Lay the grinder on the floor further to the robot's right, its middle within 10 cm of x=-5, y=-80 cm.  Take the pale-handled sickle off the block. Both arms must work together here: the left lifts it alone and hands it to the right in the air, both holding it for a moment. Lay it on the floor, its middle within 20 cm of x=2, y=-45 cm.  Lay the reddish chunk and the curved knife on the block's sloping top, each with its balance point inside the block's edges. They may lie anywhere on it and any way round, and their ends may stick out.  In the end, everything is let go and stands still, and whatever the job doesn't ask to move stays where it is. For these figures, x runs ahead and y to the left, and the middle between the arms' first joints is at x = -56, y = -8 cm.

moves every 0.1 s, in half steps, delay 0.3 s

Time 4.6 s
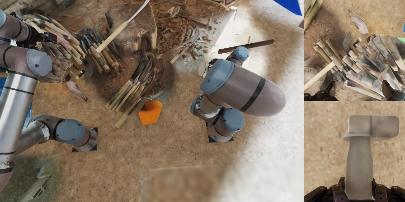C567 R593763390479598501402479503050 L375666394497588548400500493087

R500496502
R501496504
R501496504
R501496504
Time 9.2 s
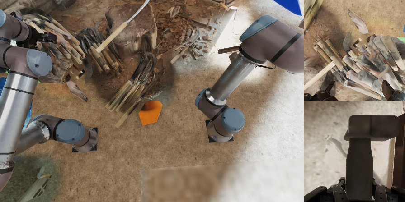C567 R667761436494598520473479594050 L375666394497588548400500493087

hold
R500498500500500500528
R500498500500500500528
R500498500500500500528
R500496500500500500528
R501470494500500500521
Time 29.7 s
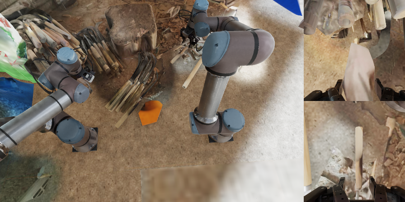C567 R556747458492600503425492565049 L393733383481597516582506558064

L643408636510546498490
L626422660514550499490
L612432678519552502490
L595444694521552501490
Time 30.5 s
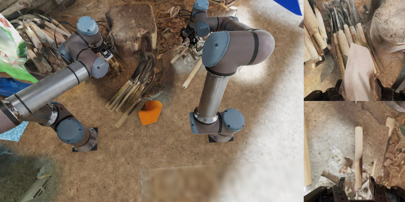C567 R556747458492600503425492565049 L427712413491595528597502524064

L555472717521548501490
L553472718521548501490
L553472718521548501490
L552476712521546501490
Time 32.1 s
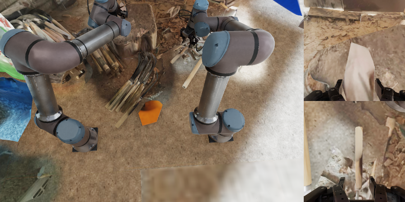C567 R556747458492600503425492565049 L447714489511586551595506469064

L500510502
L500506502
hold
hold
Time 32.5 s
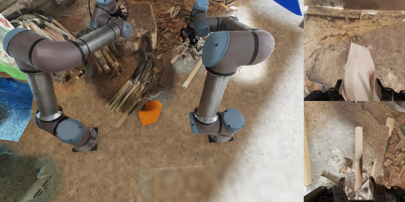C567 R556747458492600503425492565049 L448718490511585551595506469064

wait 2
R493520504 L500500500500500500523
R485540507 L500500500500500500523
R482556510 L500500500500500500523
R479566509 L500500498500500500523
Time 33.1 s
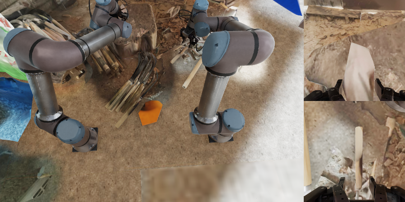C567 R556748458492600503425492565049 L448718490511585551595506469064

R483570506 L497478486500500500519
R487570505 L494456473500500500505
R490570502 L488420447
R492570502 L483390426
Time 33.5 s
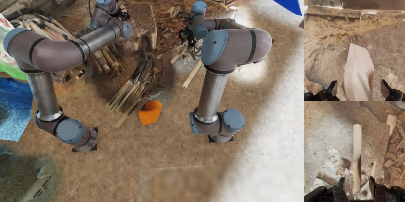C567 R555753459492600503425492565049 L448718490511585551595506469084

R494568501 L474382395
R494566499 L467380370
R496550499 L457390348
R496534499 L452402331
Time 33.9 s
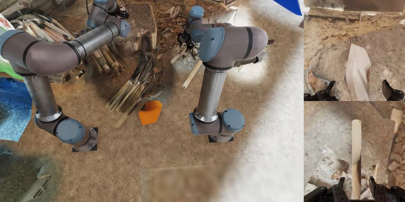C567 R554760460492600503425492565049 L447713486511586551595506469086

R498520498500500498460 L450414325
R498512498500500498460 L447422321
R500508498500500500460 L453434336
R500504500500500500460 L456442350
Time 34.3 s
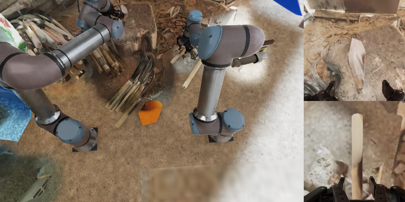C567 R553767460492600503425492565049 L443698471512585551595506469086

R500504500500500500468 L464454377
R500504500500500500480 L469462400
R500504498500500500480 L479474433
R500504498500500500480 L486484458
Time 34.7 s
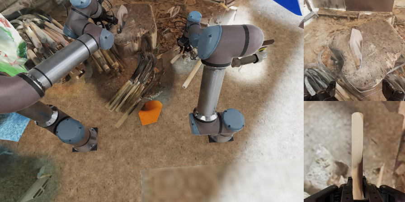C567 R553769460493600503424492565020 L436688448512585551595505469086

L493490477
L495496487
L499498494
hold
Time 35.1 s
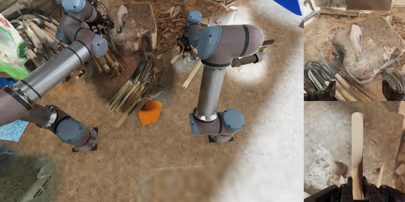C567 R553769460493600503424492565020 L434685439512585551595505469086

hold
hold
hold
hold
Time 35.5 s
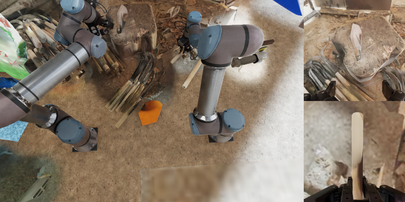C567 R553769460493600503424492565020 L433684438511585551595506469086

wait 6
R500476498
R500448500
R488400503502496498490
R478356511505494497490
R463324517509490496490
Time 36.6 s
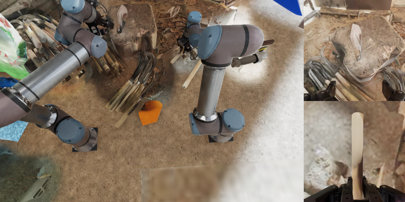C567 R553769460493600503424492565020 L433685438511585551595506469086

R453306519511488493490
R441296521511486493490
R432292524512484491490
R412300526512482491490
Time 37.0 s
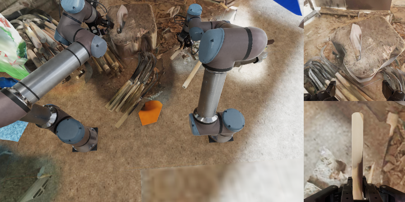C567 R551754461494600504423493563020 L433685438511585551595506469086

R392310530514482491490
R366334534516480490490
R345356539516478490490
R323390542516476490490
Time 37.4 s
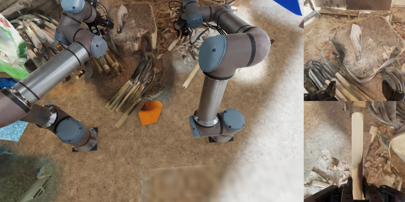C567 R543731464496600508419492558020 L433684438511585551595506469086

R309420543516476488490
R297444546516478488490
R291462545516478488490
R291474545516478490490
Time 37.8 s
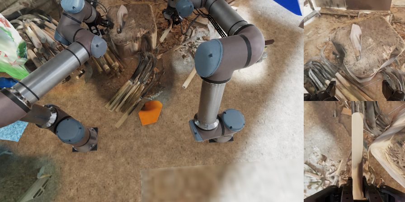C567 R525713469500599514414492550020 L433684438511585551595506469086

R291482545516480490490
R313500544514482491490
R334516544513484493490
R384542539509488494490
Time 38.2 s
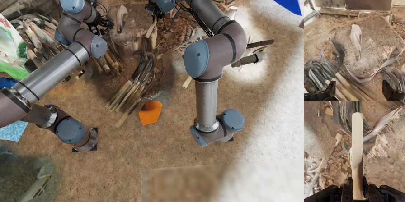C567 R501708474503598521409494541020 L433684438511585551595506469086

R428562535505492497490
R461566527
R483562524
R494554520
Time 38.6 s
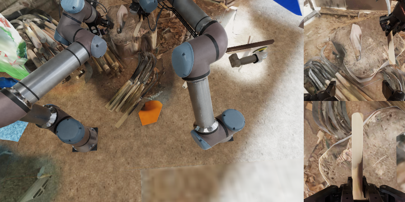C567 R481710480504596526406495535020 L433684438511585551595506469086

R500550516
R503538512
R504526507
R503516503
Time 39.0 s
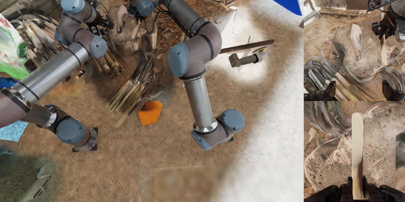C567 R478717483504596527406495533020 L433685438511585551595506469086

R502508502
R502504502
hold
hold
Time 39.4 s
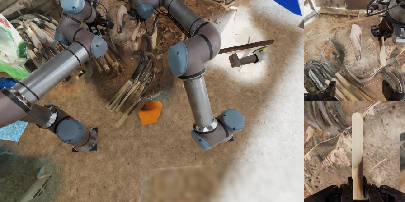C567 R478721484504596527406495533020 L433685438511585551595506469086

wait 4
R498500500500500500529
R498500500500500500529
R498498500500500500529
R498498498500500500529
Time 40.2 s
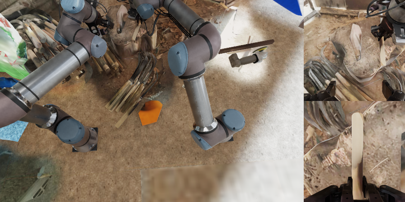C567 R478721484504596527406495533020 L433685438511585551595506469086

R498472492500500500519
R496448484
R503406469
R506366456
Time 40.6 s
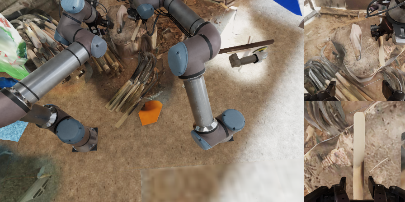C567 R478721484504596527406495533048 L433685438511585551595506469086

R541354435500500500538
R574356420500500500538
R610372407500500500538
R640392401500500500537
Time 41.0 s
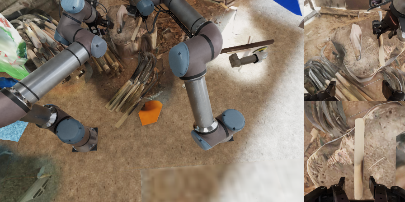C567 R479713481505596527406495533049 L433685438511585551595506469086

R653408396500500500521
R659416396500500500505
R646426403
R636434412
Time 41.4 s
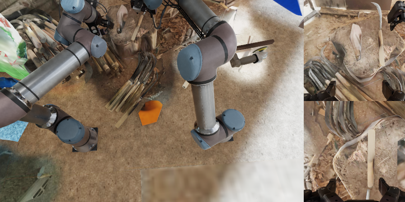C567 R490697471505596526406495533085 L433685438511585551595506469086

R611446428
R589456441
R561470460
R537480473
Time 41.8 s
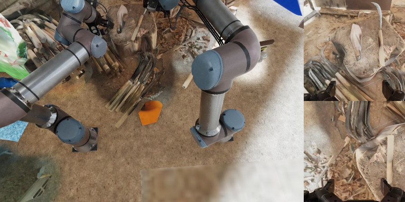C567 R508688460505596526406496533087 L433685438511585551595506469086

R521488483
R510492490
R505496495
hold
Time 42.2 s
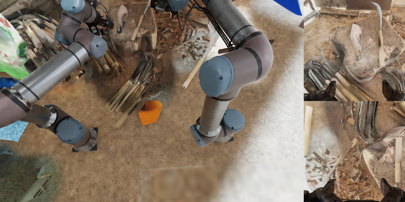C567 R516684455505596527406495533087 L433685438511585551595506469086

hold
hold
hold
hold
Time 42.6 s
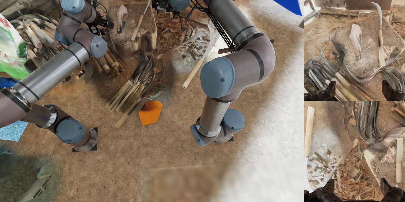C567 R518683454505596527406495533087 L433685438511585551595506469086

hold
hold
hold
hold
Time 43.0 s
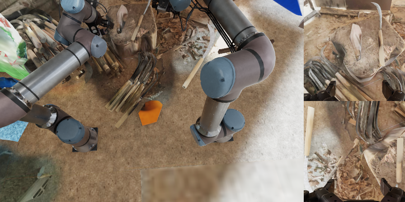C567 R518683453505596527406495533087 L433685438511585551595506469086

hold
hold
hold
hold
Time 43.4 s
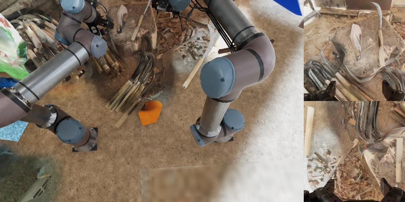C567 R517683454505596527406495533087 L433685438511585551595506469086

hold
hold
hold
hold
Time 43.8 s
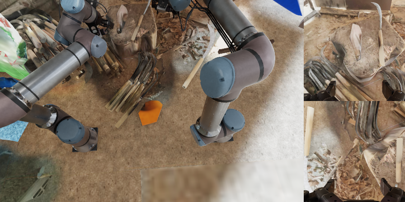C567 R517683454505596527406495533087 L433685438511585551595506469086

done
